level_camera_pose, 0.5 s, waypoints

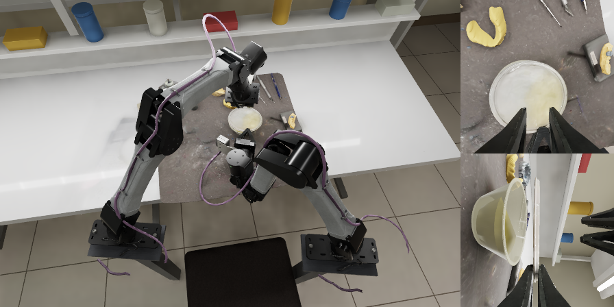R 68 803 530, 17 8 98, 0 -100 8, 4. L 62 737 598, 22 95 23, 97 -18 -18, 21. Camera 872, 1 87 49, 100 -1 0
R517701383517508598500400508004 L515684400522595523597482482021

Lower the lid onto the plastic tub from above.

R516703383515508599499400508000 L515691399519596521597484482020
